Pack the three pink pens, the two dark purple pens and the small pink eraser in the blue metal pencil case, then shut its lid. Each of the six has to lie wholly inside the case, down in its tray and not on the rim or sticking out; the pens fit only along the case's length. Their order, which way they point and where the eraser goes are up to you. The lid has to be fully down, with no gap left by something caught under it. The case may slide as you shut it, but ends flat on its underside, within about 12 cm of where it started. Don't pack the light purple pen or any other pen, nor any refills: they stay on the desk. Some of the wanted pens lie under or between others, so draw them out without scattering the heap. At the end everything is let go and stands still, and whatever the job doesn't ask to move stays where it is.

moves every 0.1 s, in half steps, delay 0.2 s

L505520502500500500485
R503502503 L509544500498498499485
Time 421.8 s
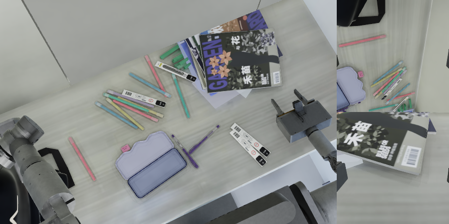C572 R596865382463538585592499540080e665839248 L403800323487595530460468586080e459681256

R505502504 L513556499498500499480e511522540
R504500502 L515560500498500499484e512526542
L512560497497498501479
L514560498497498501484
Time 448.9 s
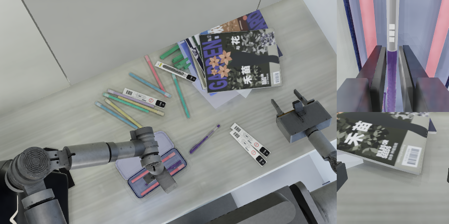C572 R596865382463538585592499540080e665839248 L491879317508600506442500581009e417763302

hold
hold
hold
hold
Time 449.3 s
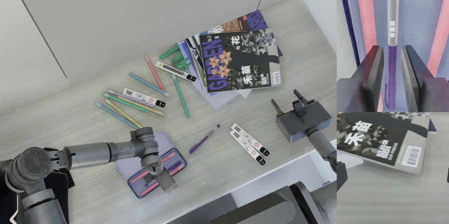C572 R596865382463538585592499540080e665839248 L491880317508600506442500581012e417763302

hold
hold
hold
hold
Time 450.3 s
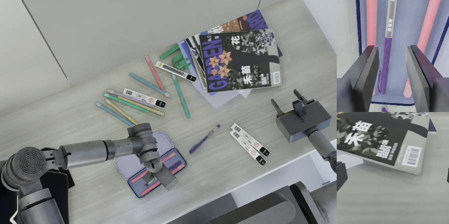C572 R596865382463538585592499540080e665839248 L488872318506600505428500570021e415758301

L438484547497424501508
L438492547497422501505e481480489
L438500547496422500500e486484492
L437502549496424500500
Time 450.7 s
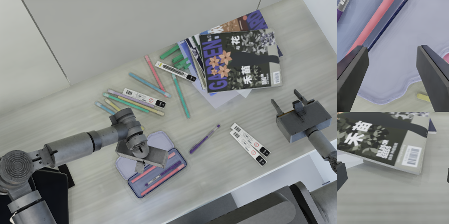C572 R596865382463538585592499540080e665839248 L477868328502600505402501520035e409754298

L444504543496430500500
L448506538497436501500
L461506529498454499500
L474506519498468499500
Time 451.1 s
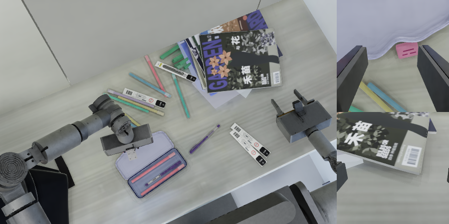C572 R596865382463538585592499540080e665839248 L465868337500600502406501466036e407753297

L487504510498484499500
L497502503
hold
hold
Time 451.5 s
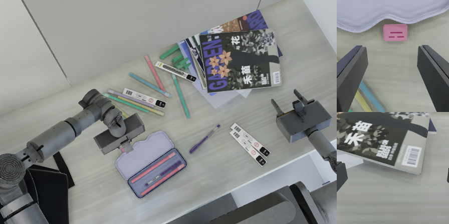C572 R596865382463538585592499540080e665839248 L460869341500600501415501448036e405754296

hold
L498520499
L496540498500498500500
L498552495
L498556495
L498544495
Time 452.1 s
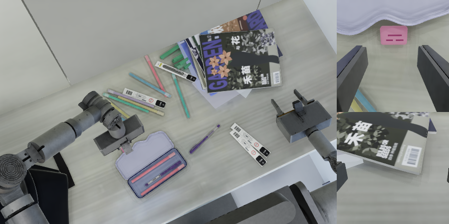C572 R596865382463538585592499540080e665839248 L459874341501600501415501447036e405756297

L500530496
L501518498
L501512498
L503508499500498500486
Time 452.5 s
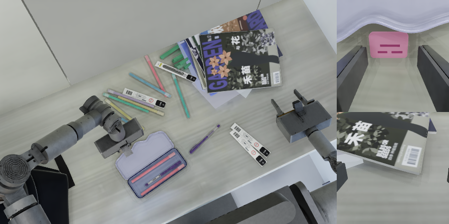C572 R596865382463538585592499540080e665839248 L459881340501600501415501447036e406761297

L500504500500498500486
L500502500500500500495
L496502498
hold
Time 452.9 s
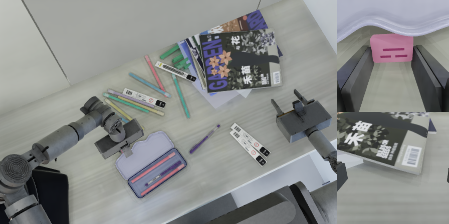C572 R596865382463538585592499540080e665839248 L458882340501600501416501446027e406762298

L500500500500500500506
L498484504
L497466507
L502448496500512500500
L506436487502522501500
L515458467502544501500
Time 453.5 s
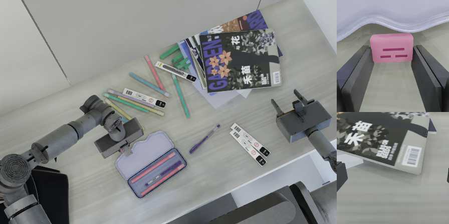C572 R596865382463538585592499540080e665839248 L459879340500600500415500448027e406760297

L521482452500564500500
L525494443500570500500
L526500441500570500500
L527500440500570500500
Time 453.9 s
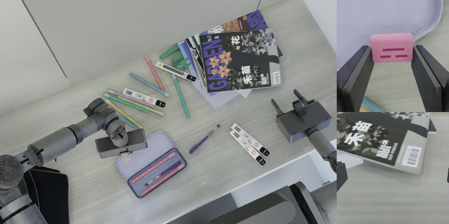C572 R596865382463538585592499540080e665839248 L462872332500600500402500483027e404755296

L527500440500570500500
L526500441498572499500
L526500441498572499500
L524502445500564500500e513488506
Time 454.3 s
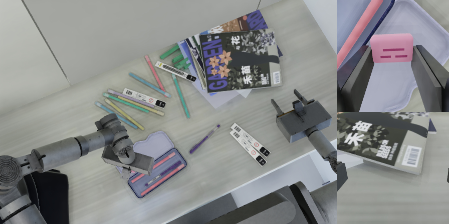C572 R596865382463538585592499540080e665839248 L467872320500600500406500535027e404754296

L523502449500560500500e516486507
L518500460500548500500
L514500469500536500500
L507500484500518500500
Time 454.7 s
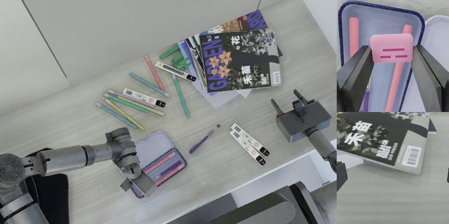C572 R596865382463538585592499540080e665839248 L472872309500600500432500574027e405753296

L502500495
hold
hold
L499516497
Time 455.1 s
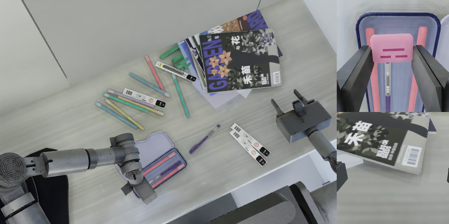C572 R596865382463538585592499540080e665839248 L473872306500600500442500581027e406753297

L501532494
L501532492
L501526494
L499520497
L499516497
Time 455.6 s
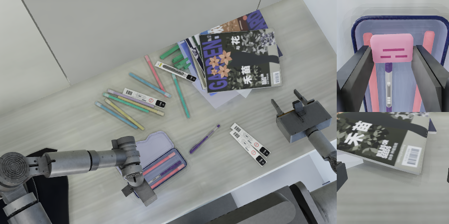C572 R596865382463538585592499540080e665839248 L473877306500600501442499581027e407756298

L501508498500502500514
L501504498500500500505
hold
hold
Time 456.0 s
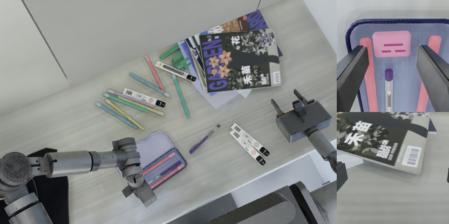C572 R596865382463538585592499540080e665839248 L473879305500600501442499581035e408757298

hold
hold
R475496507496500498493 L499476502
R451492511493500497493 L497452503
R420480522490500498486 L470436518498500505504
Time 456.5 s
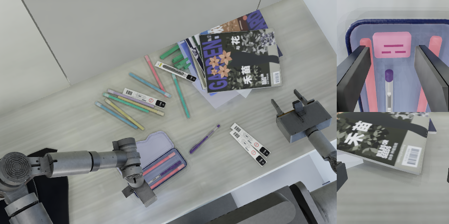C572 R596865382463538585592499540080e665839248 L473880305500600501442499581032e408758298

R402476524486500496488 L446428529493500512504
R381468531486500498482 L424426543491498516508
R371464535486500498486e309542571 L410426550490498517507
R366464535486500498483e314524580 L416432546491498516507
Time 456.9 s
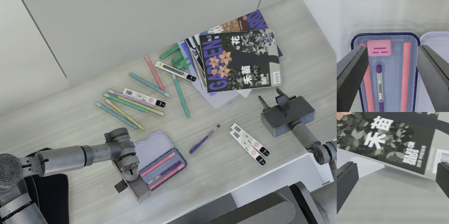C572 R580866385466550579591498541057e641850256 L466867307494600495443500582038e405749295

R364466532485500500487 L425440541492498514505
R363472529484498497486 L444456532493498510500
R362478526482498496490e385488602 L458466525496498509500
R361484524482498496492e409486606 L479482513
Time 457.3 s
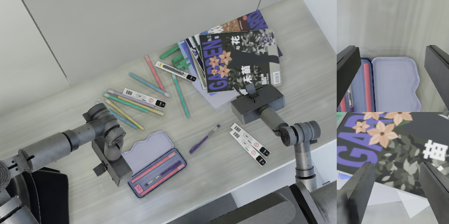C572 R555862391469561572591498541031e607854271 L449854316483598488443500582047e401741291

R368490527485498494495 L495494507
R367500520484498493500 L500500500
R365508513481496494500e429462591
R365510513483496495500e442460601
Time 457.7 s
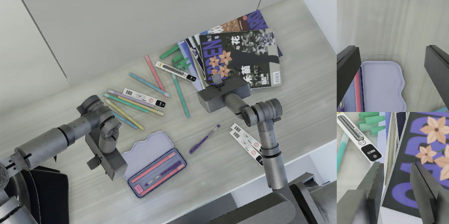C572 R529863395473573563591499541020e586850290 L446851318480597487442499582047e401739290

R377512520484498491500
R387512514486498492500
R397506509487498494500e455446583
R425506511489498495500e474456578
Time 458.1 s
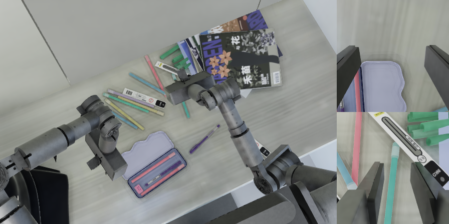C572 R504868397476582551591500541020e572841307 L446851318480597487442499582047e401739290

R448500514493498495500
R474498508
R490496502e501494513
Re505502509
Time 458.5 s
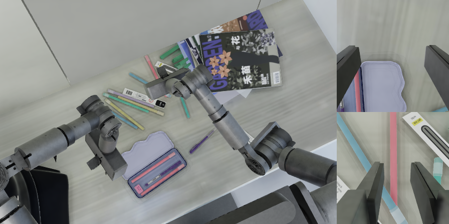C572 R490870399479587545591500542020e565832319 L446851318480597487442499582047e401739290

hold
hold
hold
R495520517
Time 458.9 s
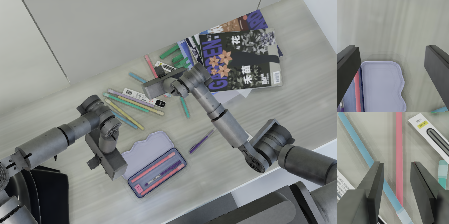C572 R489869399478587545591501542020e565831321 L446851318480597487442499582047e401739290

R490538533
R492550538e518496547
R491552540e520494553
R501540538
R499528522
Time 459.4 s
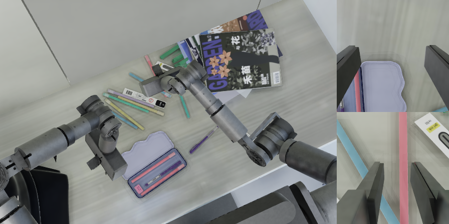C572 R486877404478587544591501542020e566831326 L446851318480597487442499582047e401739290

R499520508
R498512504e513502521
R500500500
R500500500500500500500
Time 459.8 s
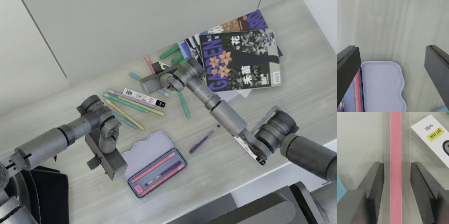C572 R486882408479587545591500542020e567830330 L446851318480597487442499582047e401739290

R497494492
R499494493
hold
hold
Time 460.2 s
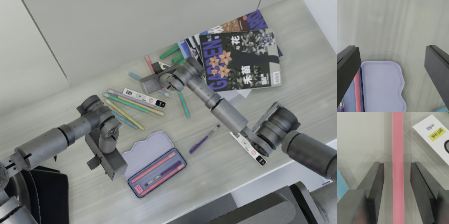C572 R486882408478587544591501542020e569830332 L446851318480597487442499582047e401739290

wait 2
R502502501
R501502503
R501502503503498499500
R500502504e512500518
R501504503501500498486e513500521
R505500509503500499486
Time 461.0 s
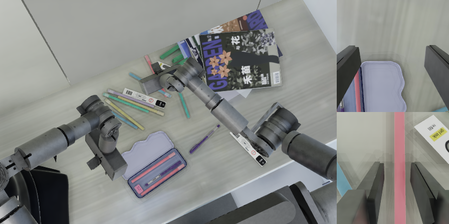C572 R485882407478587545591501542020e569830332 L446851318480597487442499582047e401739290

hold
hold
hold
hold
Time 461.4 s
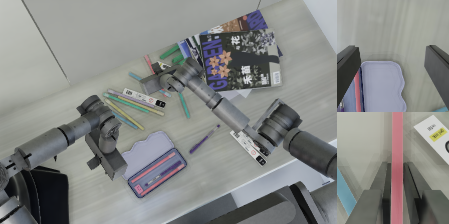C572 R485882408478586545590500543009e571830334 L446851318480597487442499582047e401739290

R498488504513500506500
R498474505526500511500
R499476502531500514500
R498476504533500515500e553548484
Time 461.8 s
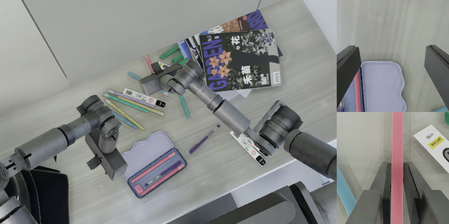C572 R485880408475583551590501543009e573832333 L446851318480597487442499582047e401739290

R499474502513498506500e527512514
R503466508493498495500
R500452491473492486500
R498444471459482480500
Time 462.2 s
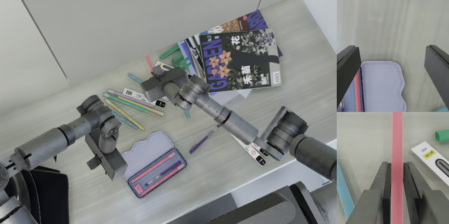C572 R485875409471573561590500543009e578838331 L446851318480597487442499582047e401739290

R493460431475460487500
R491482396495438498500e543532502
R502512372498432499500e565554491
R510516378501432498500
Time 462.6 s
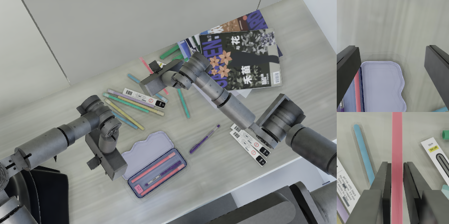C572 R483866398468586539578500563009e575831338 L446851318480597487442499582047e401739290

R507514376500432500500
R507516374498432499500
R507514374498432499500
R505512375500432500500
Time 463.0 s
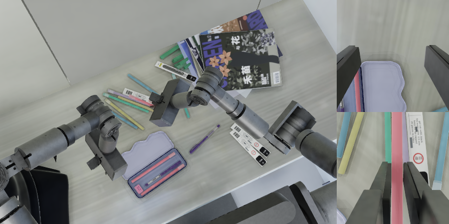C572 R484868370453586517535500594009e585840335 L446851318480597487442499582047e401739290

R503512374500432500500
R504512373500432500500
R503510383500438500500
R504508392500442500500e488492508
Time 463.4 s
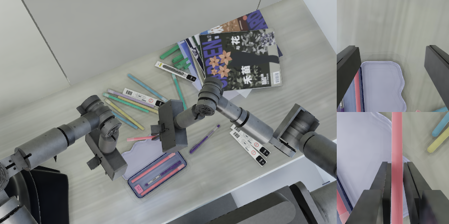C572 R484870343450586491484500599009e589843334 L446851318480597487442499582047e401739290

R502506411501452498500e485488509
R500504435501462498500
R498500464500482500500
R498500490
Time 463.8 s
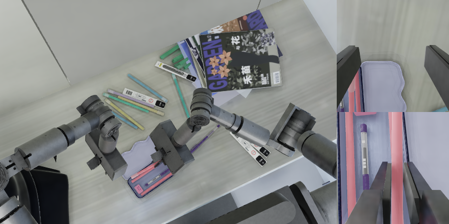C572 R485872322458587473447501585009e588843334 L446851318480597487442499582047e401739290

hold
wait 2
R502514505
R504528511
R505530509
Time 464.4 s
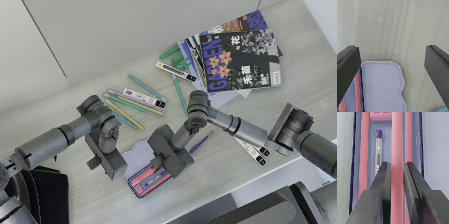C572 R485872319459587471443501582009e587842334 L446851318480597487442499582047e401739290

R504526506
R501518503
R502514501
R501508498500502500505e509498510
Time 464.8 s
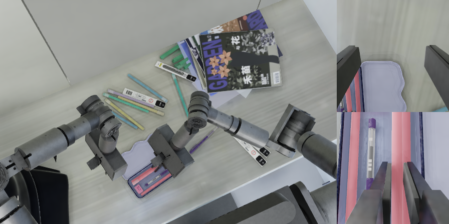C572 R485877321459586471442500582009e589843334 L446851318480597487442499582047e401739290

R501504498500502500505e507496514
R503502503
hold
hold
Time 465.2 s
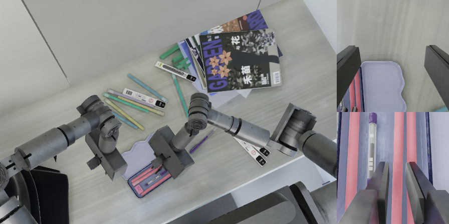C572 R486879320459586471443501582013e590844335 L446851318480597487442499582047e401739290

hold
hold
hold
R505478504
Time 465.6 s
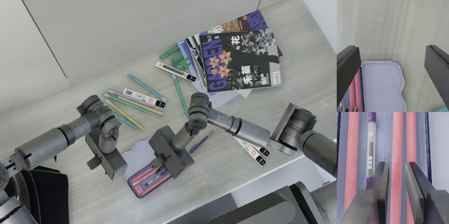C572 R486879320459586471443501582013e590843335 L446851318480597487442499582047e401739290

R508454506501500498500
R538452528506496492505
R568460545510492487505
R592470565514492484506
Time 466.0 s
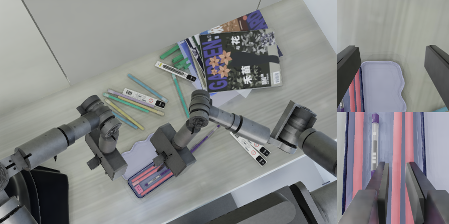C572 R489874322461588471442502582014e590842338 L446851318480597487442499582047e401739290

R604478572516490483505
R608490576516490483500
R609498574516492483500
R596504564515492485500
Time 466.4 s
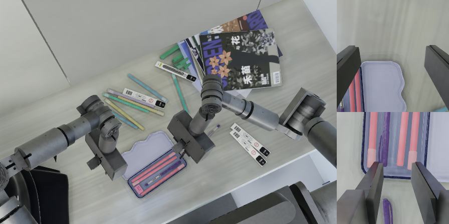C572 R505869332473593476438502578021e594838347 L446851318480597487442499582047e401739290

R582508556513492486500
R560508542509496489500e531502509
R542506529507498494500e520506500
R517502510
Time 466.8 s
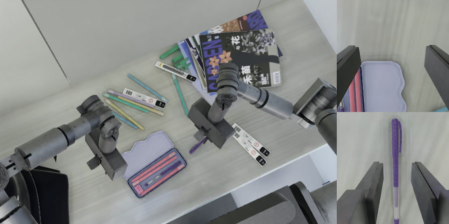C572 R527869346486598486432501574022e605835355 L446851318480597487442499582047e401739290

R507502503
hold
hold
hold
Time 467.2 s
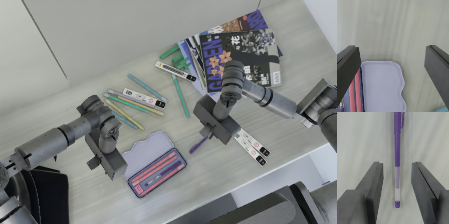C572 R530870349487598488432500573022e607836355 L446851318480597487442499582047e401739290

R498520499
R496542500
R496552498501498498500
R496552498
R497538497
R500528496
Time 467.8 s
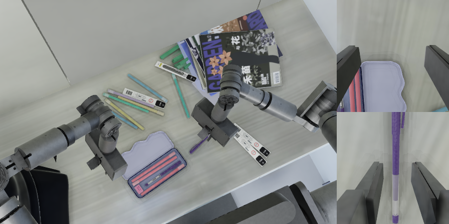C572 R529877348487598488431500572022e609838353 L446851318480597487442499582047e401739290

R501518498
R501512498
R500506500498500499484
R500502500498500499484
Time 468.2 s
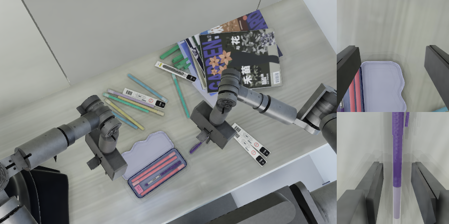C572 R529882348487598488431500572022e610840352 L446851318480597487442499582047e401739290

hold
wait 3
R500478500
R500454500
R477442488
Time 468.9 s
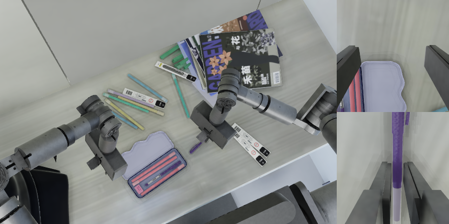C572 R529883348488598487431501572009e610840352 L446851318480597487442499582047e401739290

R454440471501504503500
R423464446501508503500
R403490429502508501500
R395500416500508500500
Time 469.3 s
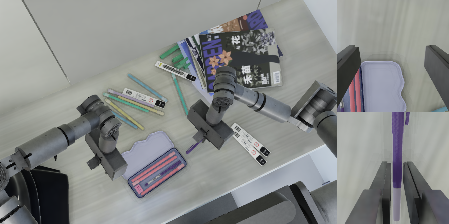C572 R524873344488598487433501574009e601837352 L446851318480597487442499582047e401739290

R395500416499508502500e404494436
R407500424499506502500e416492439
R418500429497506501500
R436500448500506500500
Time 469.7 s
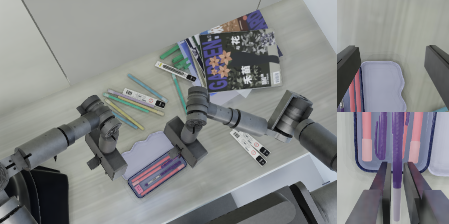C572 R503872330486599490439500579009e583835343 L446851318480597487442499582047e401739290

R451498459
R475498478
R491498491
hold
